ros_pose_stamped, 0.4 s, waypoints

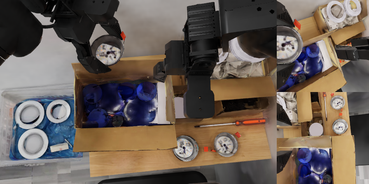R 378 -53 345, 10 -1 -99, 8 100 0, 57. L 445 99 359, -11 -42 -90, -92 39 -7, 80. Camera 151 59 986, 29 -2 -96, -8 -100 0
right_pose: {position: {x: 0.3776, y: -0.0529, z: 0.3446}, orientation: {x: 0.040, y: 0.998, z: -0.004, w: 0.052}}
right_gripper: {position: 0.0565}
left_pose: {position: {x: 0.4452, y: 0.0989, z: 0.3590}, orientation: {x: 0.530, y: -0.818, z: 0.148, w: 0.164}}
left_gripper: {position: 0.0803}

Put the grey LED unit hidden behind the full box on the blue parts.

right_pose: {position: {x: 0.3776, y: -0.0529, z: 0.3446}, orientation: {x: 0.040, y: 0.998, z: -0.003, w: 0.052}}
right_gripper: {position: 0.0557}
left_pose: {position: {x: 0.3905, y: 0.1184, z: 0.3360}, orientation: {x: 0.337, y: -0.917, z: 0.111, w: 0.180}}
left_gripper: {position: 0.0392}
